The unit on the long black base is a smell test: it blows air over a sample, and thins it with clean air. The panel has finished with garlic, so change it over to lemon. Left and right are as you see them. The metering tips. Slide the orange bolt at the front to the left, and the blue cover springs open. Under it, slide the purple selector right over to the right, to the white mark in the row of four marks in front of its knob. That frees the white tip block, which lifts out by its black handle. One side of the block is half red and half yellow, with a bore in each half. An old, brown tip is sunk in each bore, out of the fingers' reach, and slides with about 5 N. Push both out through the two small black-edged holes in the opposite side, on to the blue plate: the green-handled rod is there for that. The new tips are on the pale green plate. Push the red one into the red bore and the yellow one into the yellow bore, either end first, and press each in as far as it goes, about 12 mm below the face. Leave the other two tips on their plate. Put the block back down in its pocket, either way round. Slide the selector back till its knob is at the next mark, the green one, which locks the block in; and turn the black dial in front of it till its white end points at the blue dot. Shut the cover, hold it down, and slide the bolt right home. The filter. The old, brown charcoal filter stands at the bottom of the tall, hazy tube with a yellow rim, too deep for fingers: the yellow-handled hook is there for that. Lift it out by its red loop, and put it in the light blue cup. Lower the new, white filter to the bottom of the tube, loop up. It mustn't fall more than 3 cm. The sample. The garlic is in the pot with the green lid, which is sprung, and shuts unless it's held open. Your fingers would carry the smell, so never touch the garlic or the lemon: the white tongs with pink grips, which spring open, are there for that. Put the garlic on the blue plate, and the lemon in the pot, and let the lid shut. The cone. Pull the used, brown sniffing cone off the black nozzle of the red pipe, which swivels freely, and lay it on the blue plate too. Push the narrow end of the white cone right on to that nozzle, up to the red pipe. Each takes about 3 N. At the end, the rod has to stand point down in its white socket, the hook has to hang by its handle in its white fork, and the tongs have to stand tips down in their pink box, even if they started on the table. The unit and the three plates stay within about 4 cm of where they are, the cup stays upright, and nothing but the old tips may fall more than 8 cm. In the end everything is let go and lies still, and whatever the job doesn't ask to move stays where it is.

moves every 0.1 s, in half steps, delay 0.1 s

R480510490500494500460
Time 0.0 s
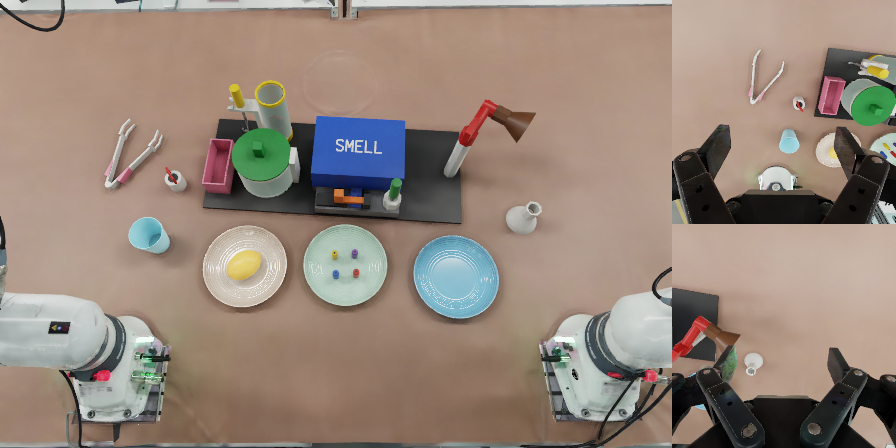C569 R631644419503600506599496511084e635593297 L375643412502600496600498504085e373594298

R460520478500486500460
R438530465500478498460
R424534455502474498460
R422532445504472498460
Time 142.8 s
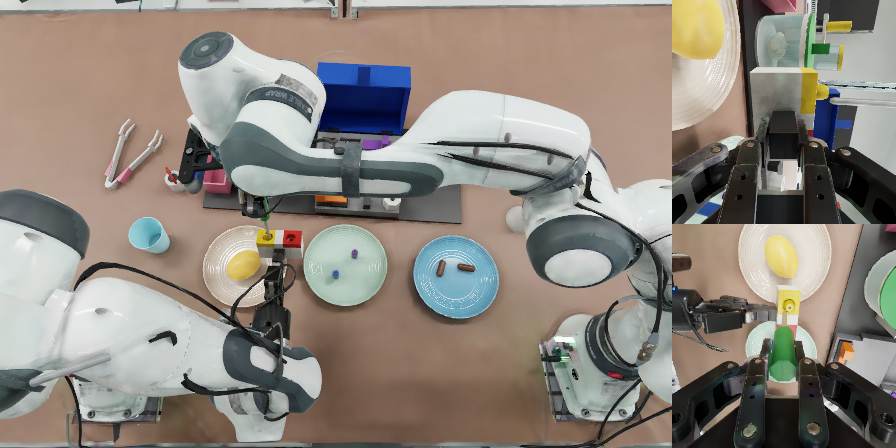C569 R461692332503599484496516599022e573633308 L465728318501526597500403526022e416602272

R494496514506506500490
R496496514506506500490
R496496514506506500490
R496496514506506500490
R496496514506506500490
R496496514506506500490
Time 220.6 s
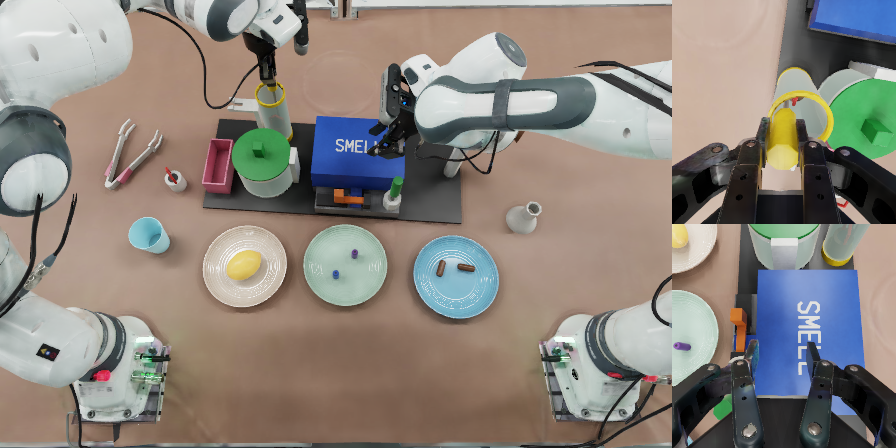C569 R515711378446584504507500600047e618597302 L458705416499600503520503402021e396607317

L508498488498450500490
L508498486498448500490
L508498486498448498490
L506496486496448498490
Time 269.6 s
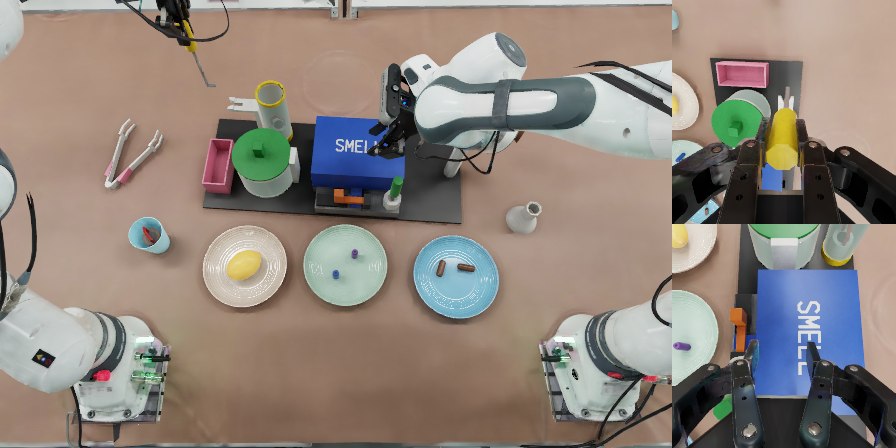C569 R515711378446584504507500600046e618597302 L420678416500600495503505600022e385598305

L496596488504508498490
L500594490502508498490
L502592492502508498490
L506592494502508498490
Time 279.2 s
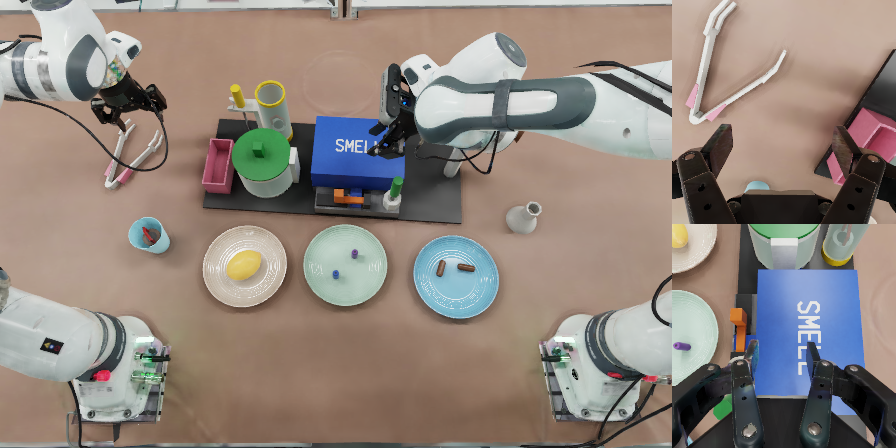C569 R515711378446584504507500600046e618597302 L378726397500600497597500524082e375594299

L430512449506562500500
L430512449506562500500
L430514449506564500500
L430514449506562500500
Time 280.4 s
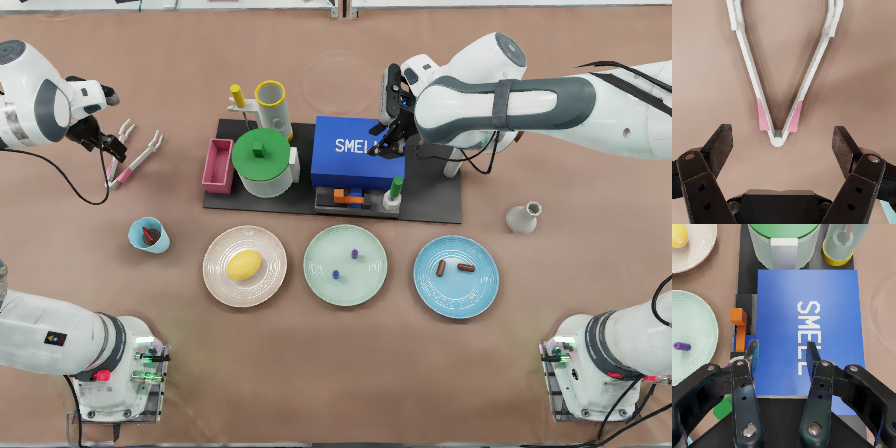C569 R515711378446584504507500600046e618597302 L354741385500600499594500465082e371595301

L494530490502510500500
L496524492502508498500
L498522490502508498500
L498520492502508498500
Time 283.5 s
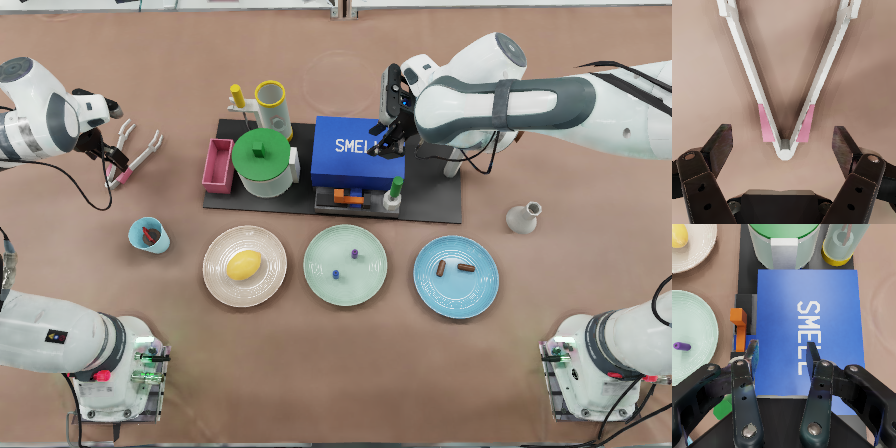C569 R515711378446584504507500600046e618597302 L352748384500600499592500462082e371597307

L502494496
L502494498
L502494498
L502508498
L502520498
L502520496
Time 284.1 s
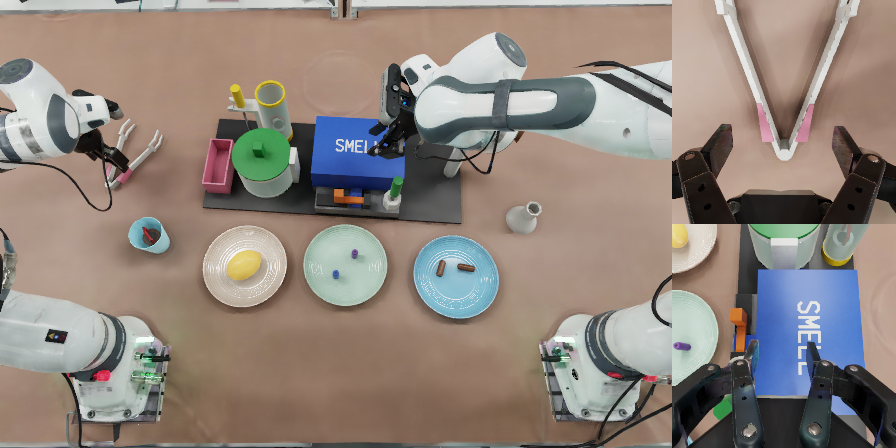C569 R515711378446584504507500600046e618597302 L352749384501600500592499461082e371598307

L500528498
L498530500
L498532500
L498526502
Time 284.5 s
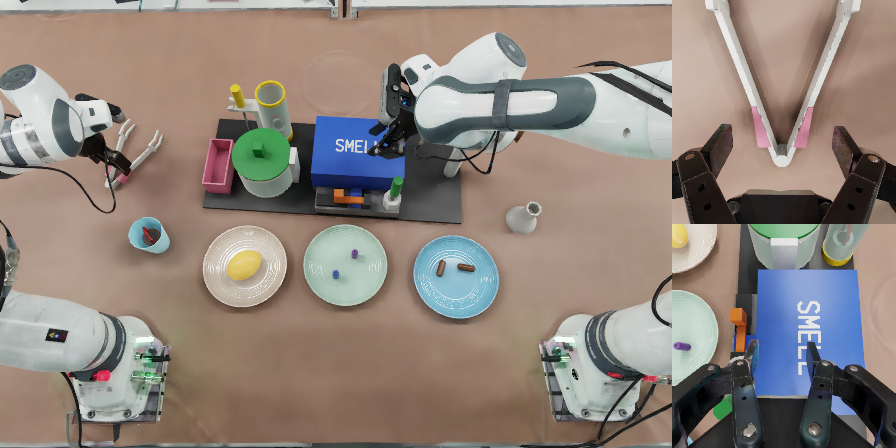C569 R515711378446584504507500600046e618597302 L353752383501600500592499461082e372599309

L498524502
L498522504
L498520506
L496522506
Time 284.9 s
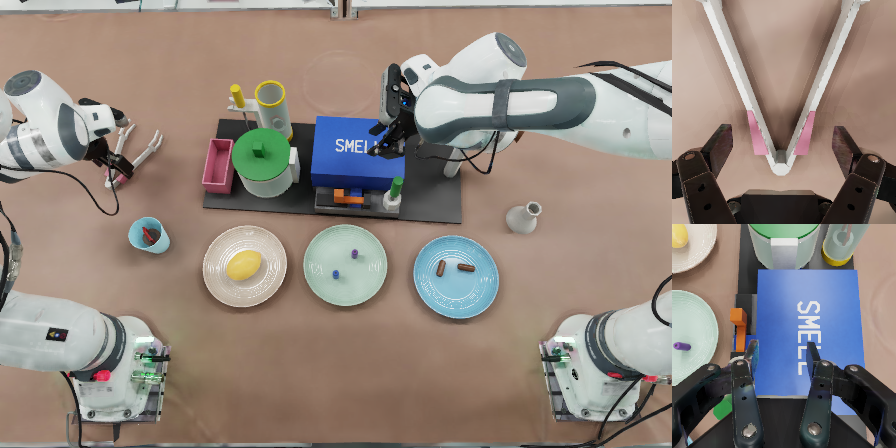C569 R515711378446584504507500600046e618597302 L353755383501600500592499461082e372600312

L496518506
L496514508
L498508508
L498504510
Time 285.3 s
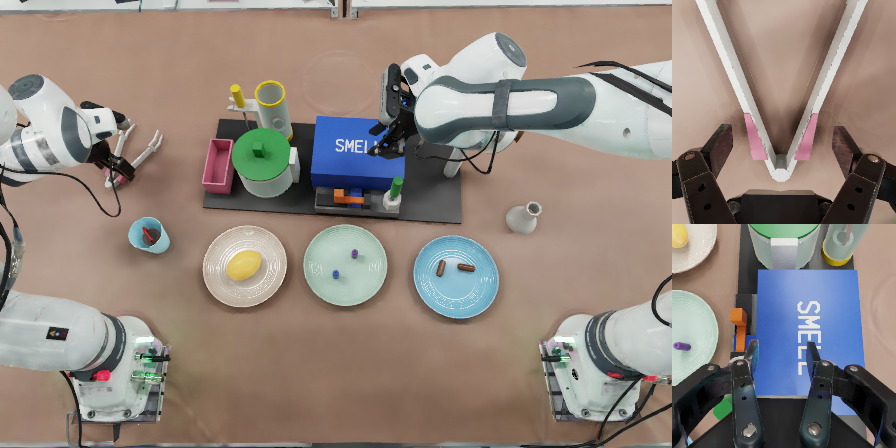C569 R515711378446584504507500600046e618597302 L353757382501600500592499461082e372601313

L498502510
L498502510
L498502510
L498502510
L498502510
L498502508
L500502506
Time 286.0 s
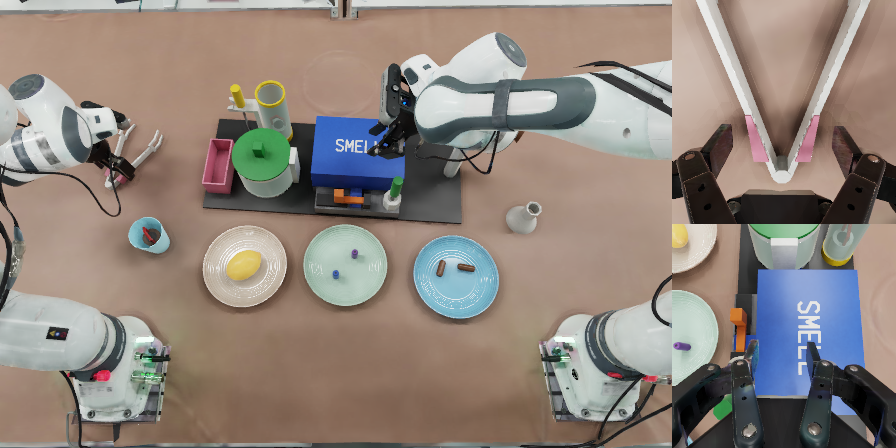C569 R515711378446584504507500600046e618597302 L352757383501600500592500461082e372601314

hold
hold
hold
hold
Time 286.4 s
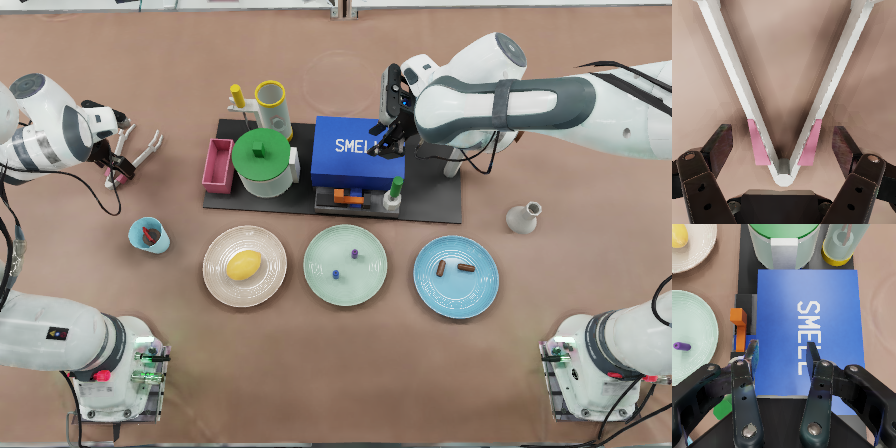C569 R515711378446584504507500600046e618597302 L352758383500600500592500461082e372601314

L500500500500500500460
L500500500500500500460
L500500500500500500460
L500500500500500500460
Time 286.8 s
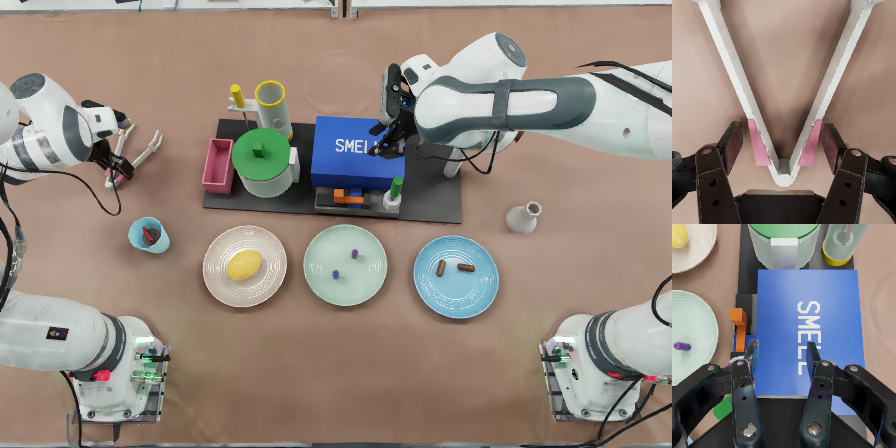C569 R515711378446584504507500600046e618597302 L352757384500600500592500461048e372601314

L500500500500500500460
L502502494498500500460
L502504490498500500466
L502504490498500500466
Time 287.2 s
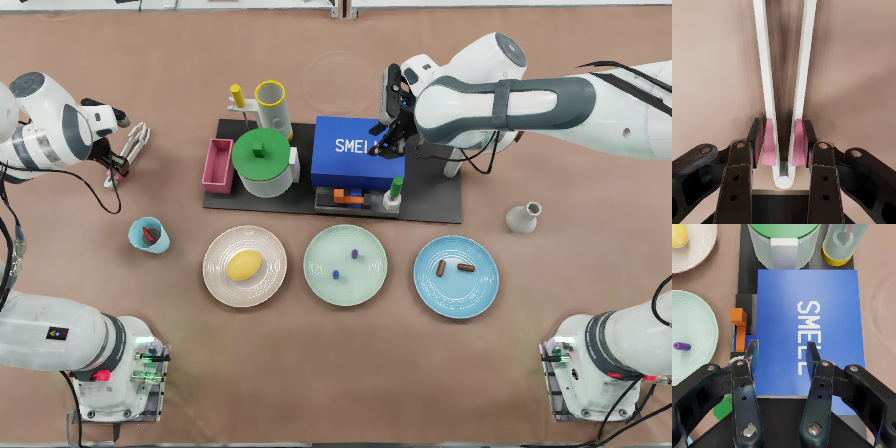C569 R515711378446584504507500600046e618597302 L352757385500600501592500461034e372601314

L502504490498500500466
L502504490
L502504490
L502504490
L502504490
L502504490
L502504492
L502484492
L502462492
L502444490
L502424494
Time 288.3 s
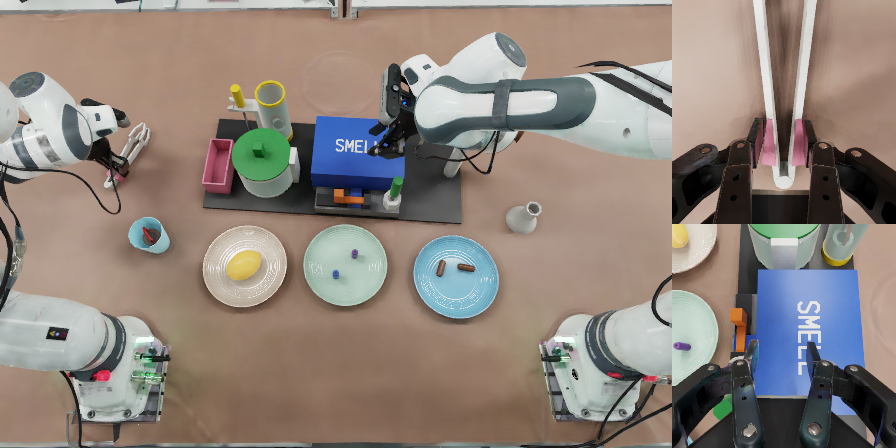C569 R515711378446584504507500600046e618597302 L352756383501600499592499461034e372601313

L500426500
L502436504
L502452502
L500464500
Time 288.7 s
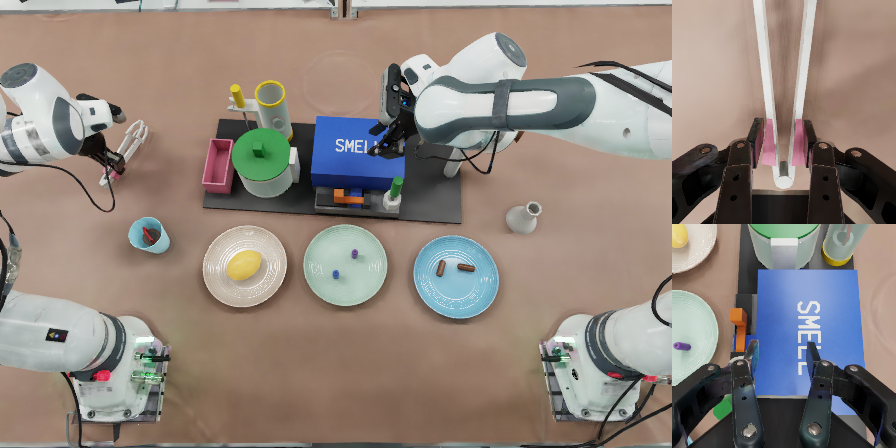C569 R515711378446584504507500600046e618597302 L352751384501600499592498460034e372599310

L500470498
L500470500
L500468502
L500468502
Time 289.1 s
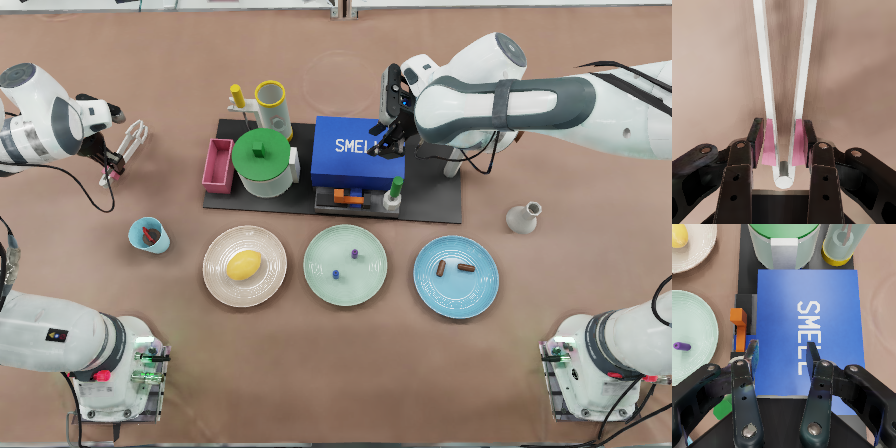C569 R515711378446584504507500600046e618597302 L352751383501600499592498460034e371599309

L500468504
L500468504
L500468504
L498468504
L498468502
L500470502
L500474500
L500478498
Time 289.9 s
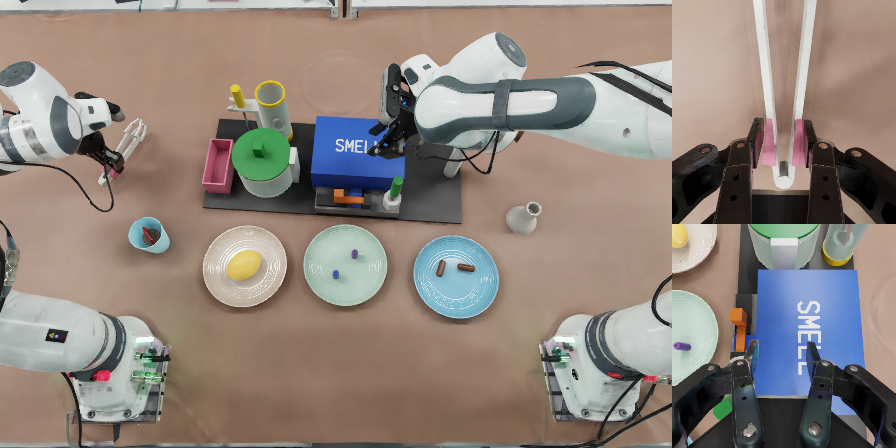C569 R515711378446584504507500600046e618597302 L352750384501600499592499461034e371598308

L500478498
L500478500
L500478500
L500478500
L500478500
L500478500
L500478500
L502480500
L502484500
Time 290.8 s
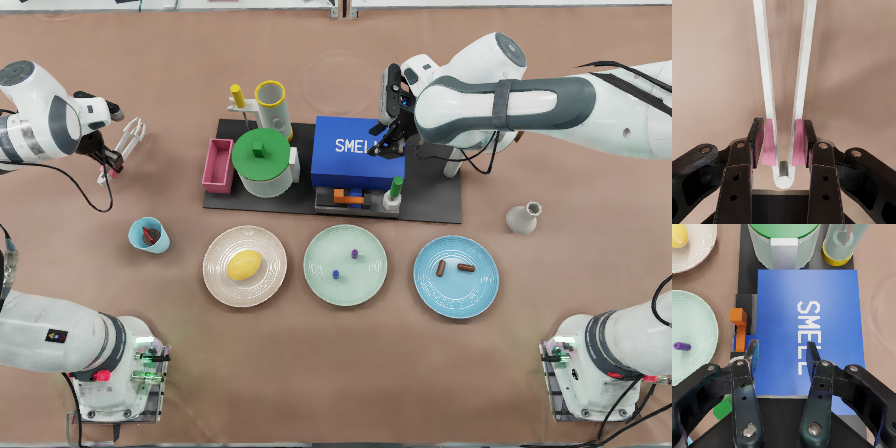C569 R515711378446584504507500600046e618597302 L352748384500600500592500461034e371597307

L502492498
hold
hold
L498504502
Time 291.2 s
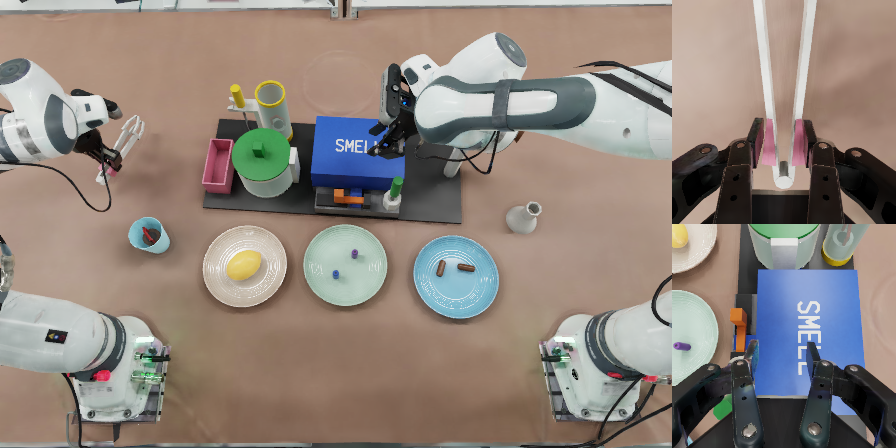C569 R515711378446584504507500600046e618597302 L353747383501600500592500461034e371597305

L498504502
L498504504
L510476504494496498490
L522448502488490494490
L534438506480482488490
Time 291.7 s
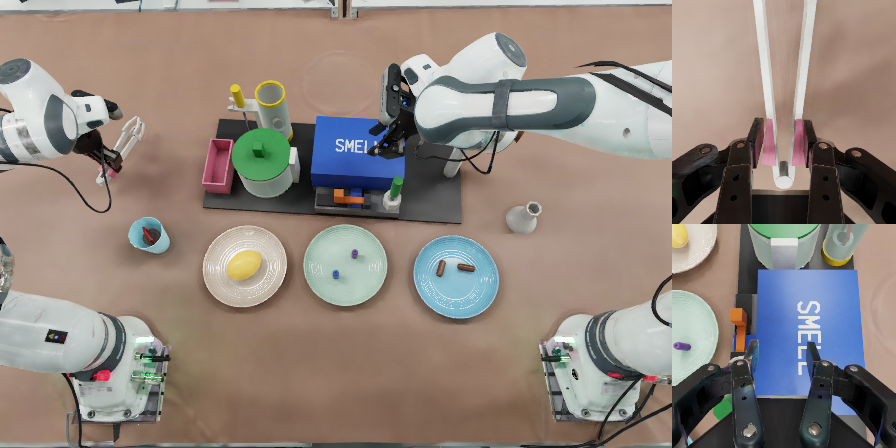C569 R515711378446584504507500600046e618597302 L355744381502600496593496464034e371596303

L542436514474474484490
L542446518470470482490
L546460522468468480490
L552470526466466476490
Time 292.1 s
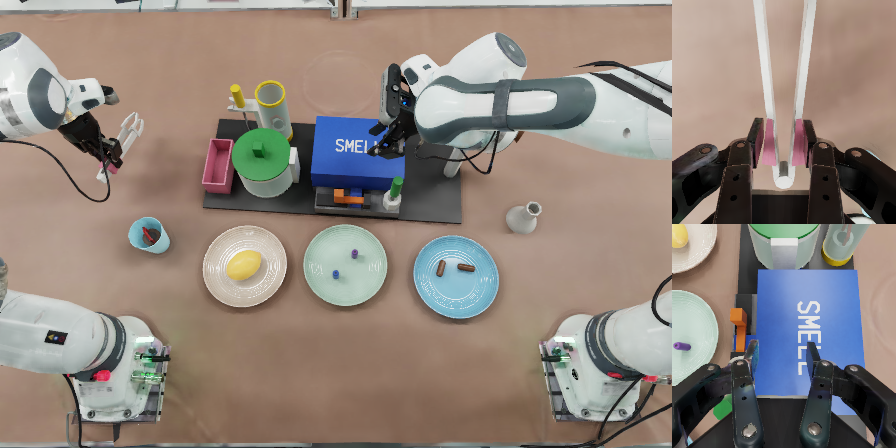C569 R515711378446584504507500600046e618597302 L361734379512597481597484479034e370595300

L554478528466466476490
L552484532464466476490
L550490536464466476490
L548492538464464476490
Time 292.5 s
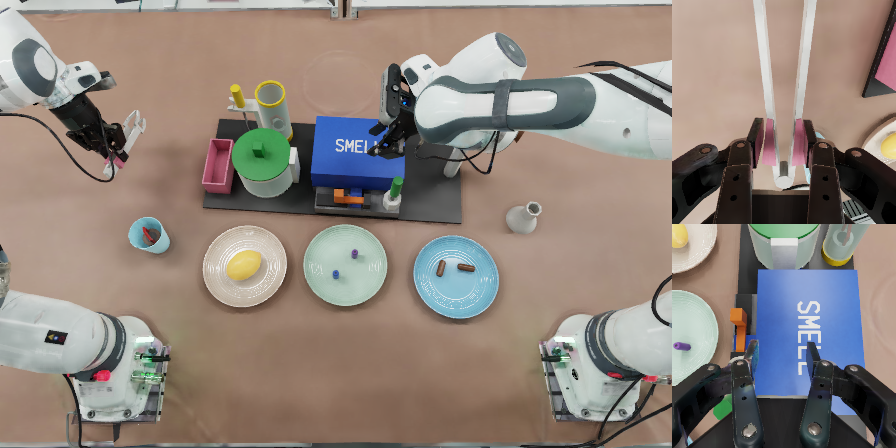C569 R515711378446584504507500600046e618597302 L369727378527591468596471500034e371596304

L550492538464464476490
L552490538464464476490
L554488540464464474490
L554486540466464474490
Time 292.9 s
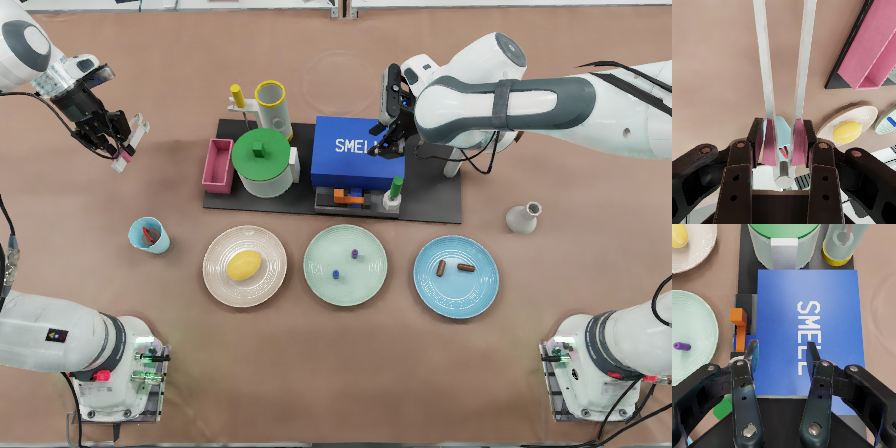C569 R515711378446584504507500600046e618597302 L376722378542580458591464523034e371599310

L554486540466464474490
L556486540466464472490
L558486541466464472490
L558486541466464472490
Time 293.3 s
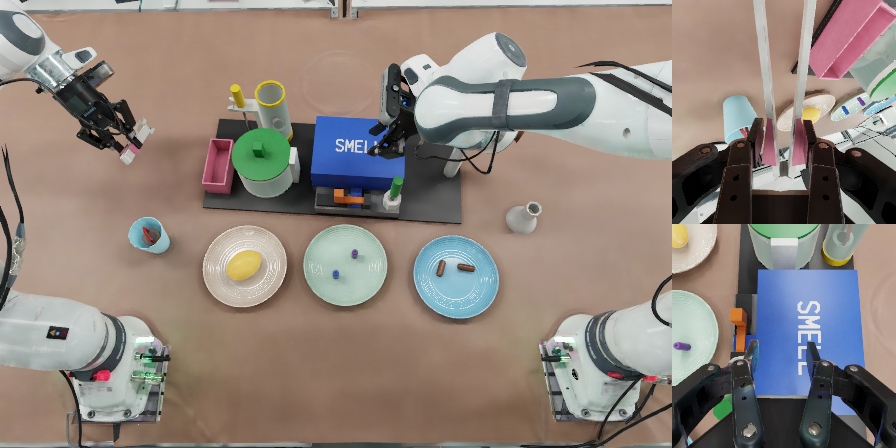C569 R515711378446584504507500600046e618597302 L383716378558567454580461545034e370602316

L558486541466464472490
L558486541466464472490
L558486543466464472490
L558484543466464472490
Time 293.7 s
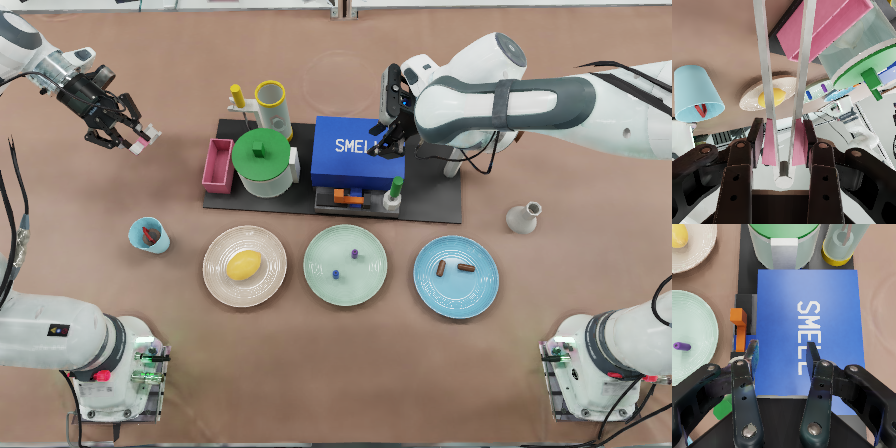C569 R515711378446584504507500600046e618597302 L390712378571553454568463563034e369604319

L556484542466464472490
L556482540468464472490
L556482538468462472490
L556482536468462472490
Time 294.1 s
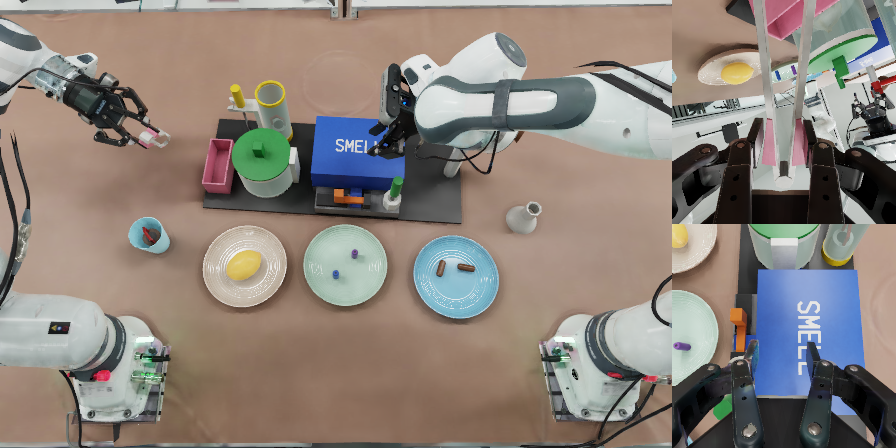C569 R515711378446584504507500600046e618597302 L397706380583537458553469579034e367606321

L556482530466460472490
L556482528466460470490
L556480528466458470490
L554478526466458472490
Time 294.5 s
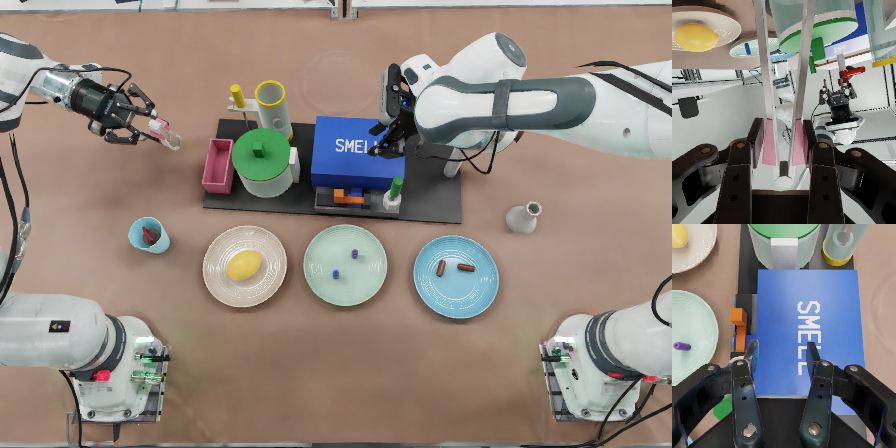C569 R515711378446584504507500600046e618597302 L406700381593518469534482592034e367606321

L554476526466458472490
L556476524468458474490
L558478525470460476490
L544484522480468482490
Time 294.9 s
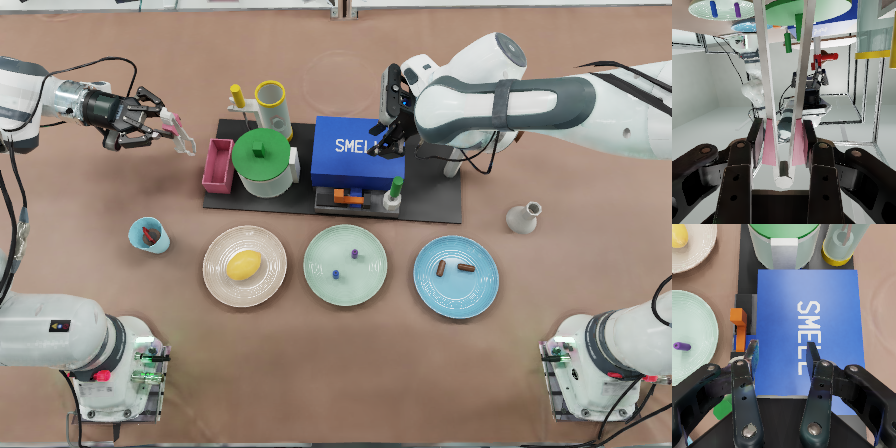C569 R515711378446584504507500600046e618597302 L414697381598503482518495598034e367606320

L538498522486474488490
L532510526492478494490
L530520530496480496490
L528522530498482498490
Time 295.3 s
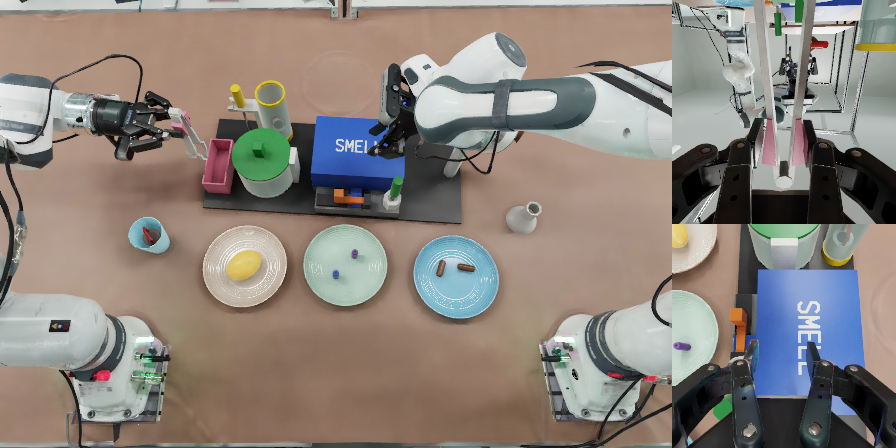C569 R515711378446584504507500600046e618597302 L418696381599498487513500599034e367605319

L524524530498484498490
L522524530500486500490
L522526532500486500490
L522528532502486500490
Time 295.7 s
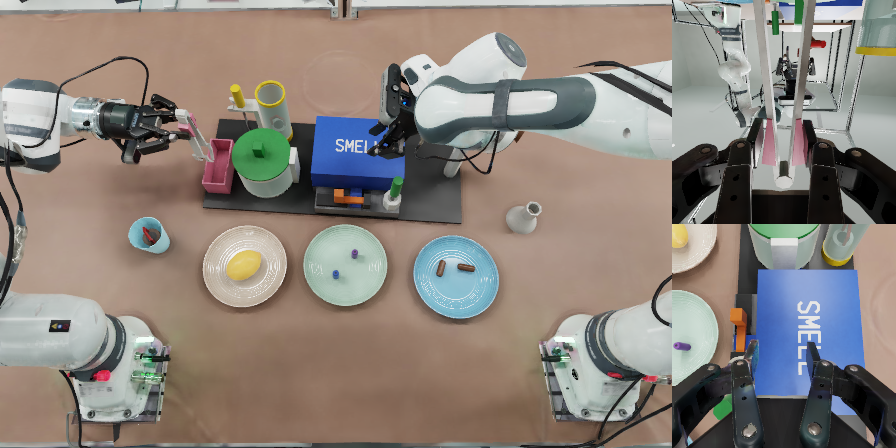C569 R515711378446584504507500600046e618597302 L421697380599497488512501599034e368605319

L522530532502486500490
L518528532502488500490
L512526532502488500490
L508524532502488500490
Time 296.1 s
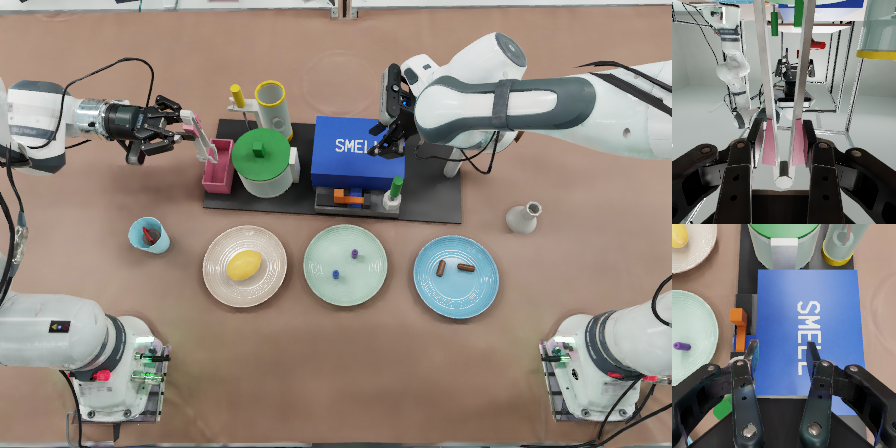C569 R515711378446584504507500600046e618597302 L422698380599497488512502599034e368605319

L506524534502488500490
L506524534502488500490
L506524534502488500490
L506524534502488500490
L506524534502488500490
L506522528502490500490
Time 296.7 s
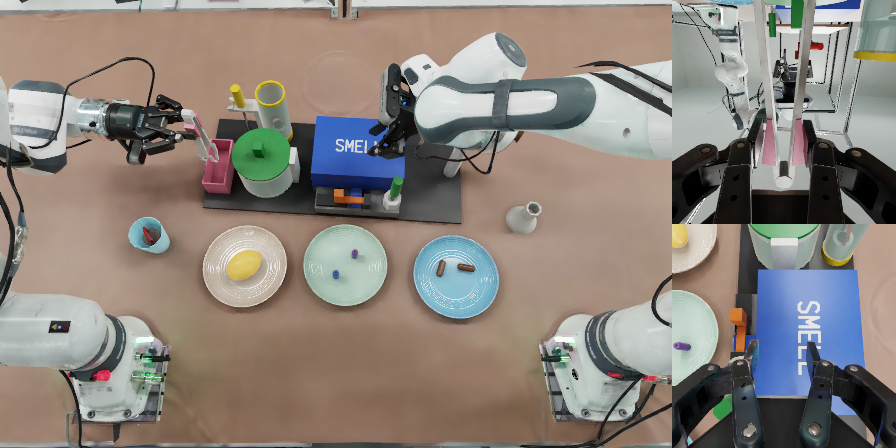C569 R515711378446584504507500600046e618597302 L423699383600498491509501600034e369605320

L504518518502492498490
L500514510
L498508506
L496506504
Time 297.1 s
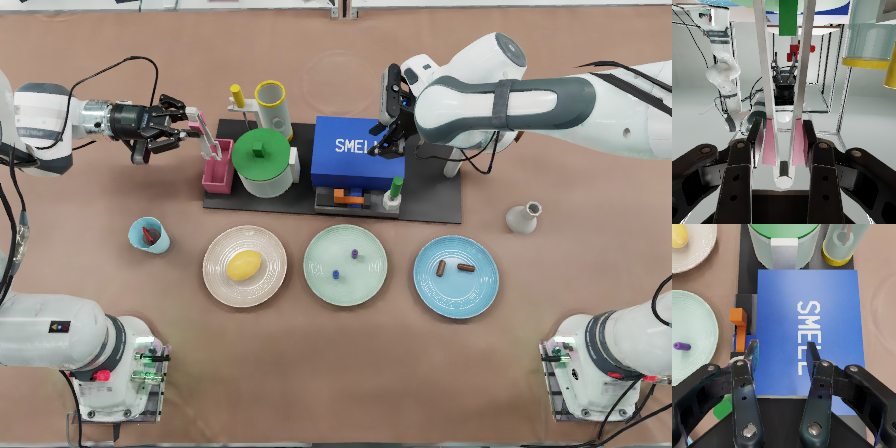C569 R515711378446584504507500600046e618597302 L424700384600498493507502600034e369606321

L496504504
L496504504
L496512504
L498522504
L498530504
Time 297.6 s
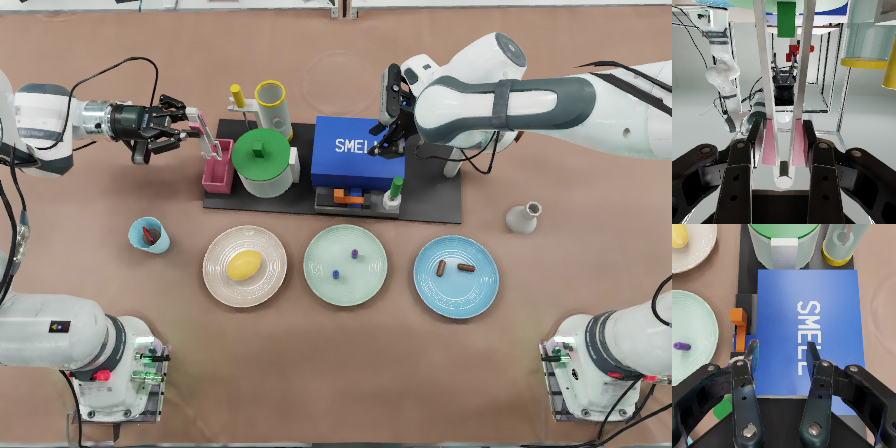C569 R515711378446584504507500600046e618597302 L423702384600498494506501600034e369606322

L500534504
L500536504
L500536506
L498538508
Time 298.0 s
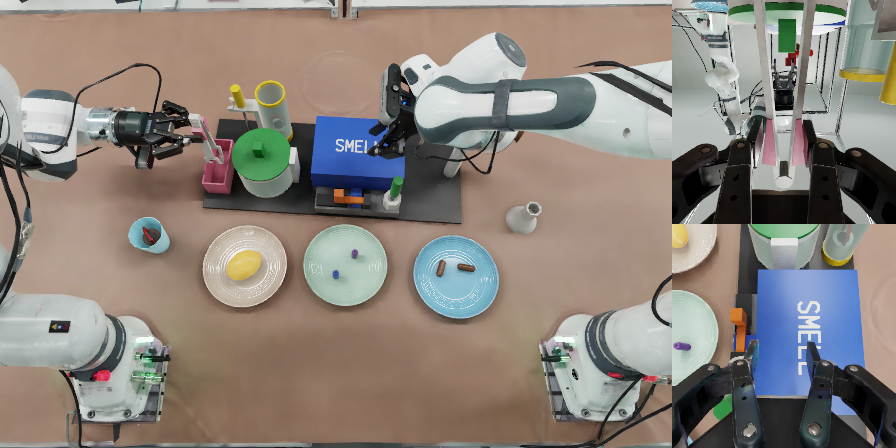C569 R515711378446584504507500600046e618597302 L424707383600498494506501600034e369609324

L498540510
L496542512
L496540514
L496534514
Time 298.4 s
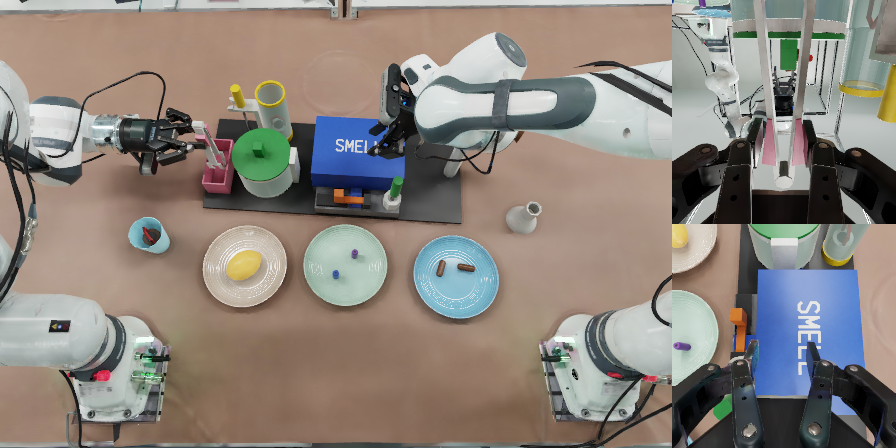C569 R515711378446584504507500600046e618597302 L424713383600498495505501600034e369611328

L498530514502502500515
L498524514502502500515
L498520512502502500515
L498520512502502498511
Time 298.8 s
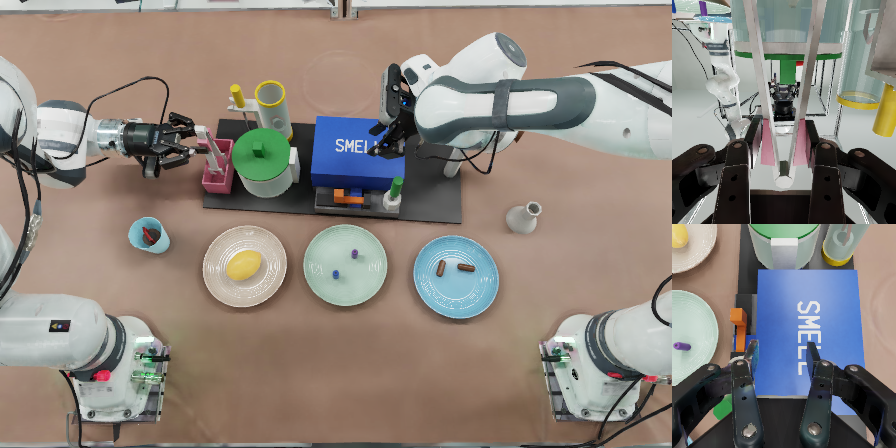C569 R515711378446584504507500600046e618597302 L424716383600498494506502600048e369614330

L498520512
L498520512
L496514512
L496508512
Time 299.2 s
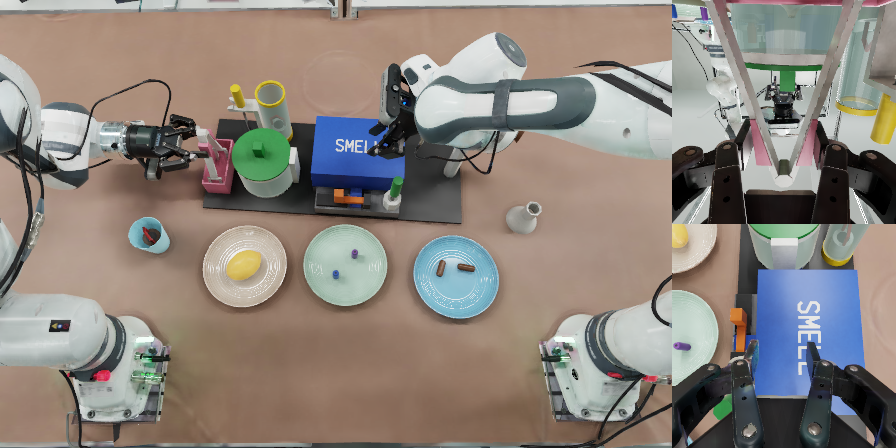C569 R515711378446584504507500600046e618597302 L424718383600498494506502600049e369615332

L496504512
L496504510
L498504510
L498504510
L498502510
L498502510
L498504510502502500536
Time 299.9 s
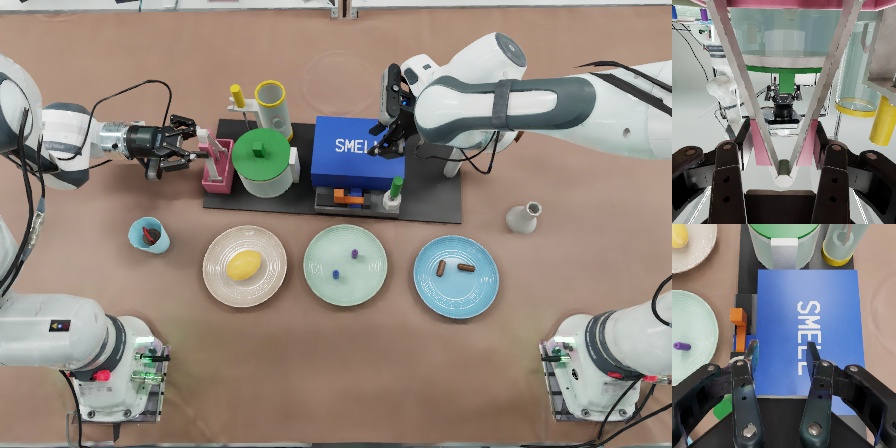C569 R515711378446584504507500600046e618597302 L424718383600498494506502600049e369616332

L498504510502502500536
L498504510502502500536
L498504510502502500525
L498504508502502500514
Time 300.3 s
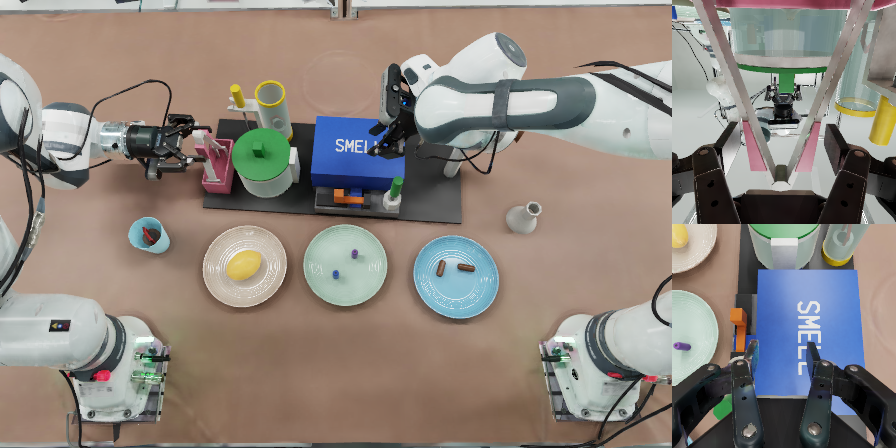C569 R515711378446584504507500600046e618597302 L424718384600498494506501600083e369616332

L498504508
L498504504
L498502502
hold
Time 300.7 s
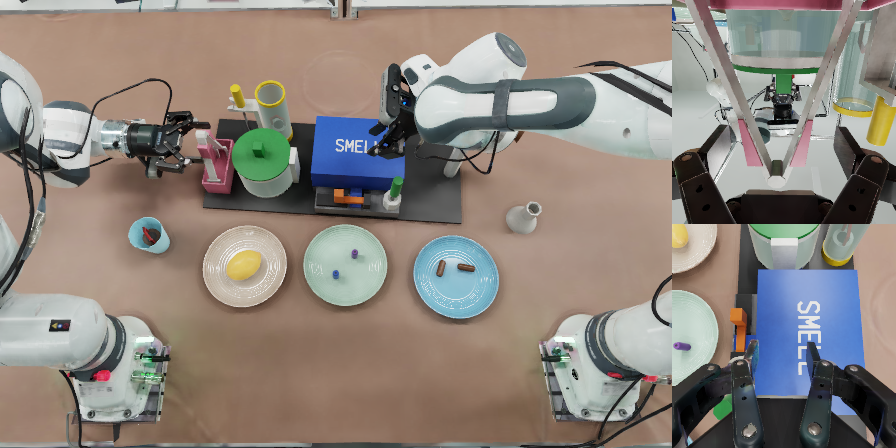C569 R515711378446584504507500600046e618597302 L424719384600498494506501600085e368616333

hold
hold
hold
hold
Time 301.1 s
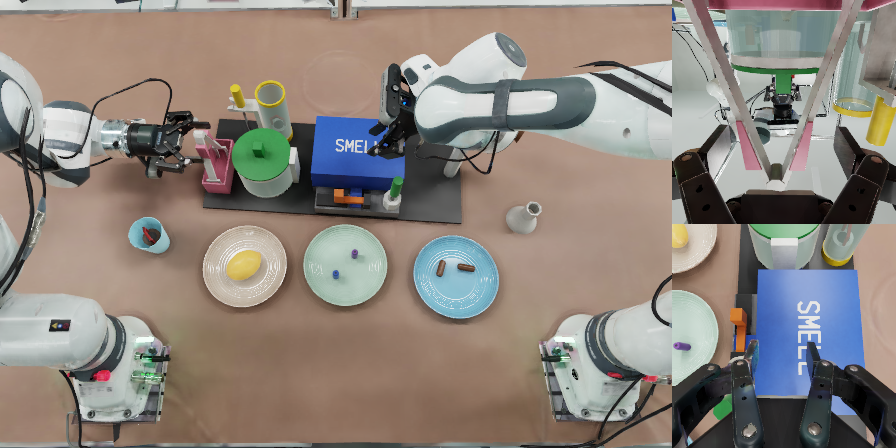C569 R515711378446584504507500600046e618597302 L424719385600498494506501600085e369616332

L496500498502502512500
L496500498502502524500
L498496494502502540500
L500486488502504550500
L502474480502504554500
